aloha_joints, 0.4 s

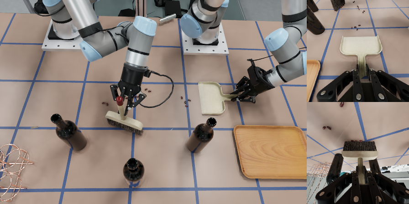R joints 124 -65 114 -171 -127 224, 542 -34 146, 66 -25 -71, 36 93 0, 20. L joints -43 -106 -127 -63 68 143, 397 458 20, 0 -55 -83, -100 1 0, 27. Camera 872 47 801, -49 4 -87, 1 100 4
[-0.745, -1.850, -2.216, -1.101, 1.180, 2.497, 0.30, 2.169, -1.126, 1.981, -2.976, -2.210, 3.907, 0.23]

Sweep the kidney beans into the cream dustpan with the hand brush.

[-0.745, -1.850, -2.216, -1.101, 1.180, 2.497, 0.00, 2.221, -1.150, 2.016, -2.952, -2.235, 3.962, 0.00]
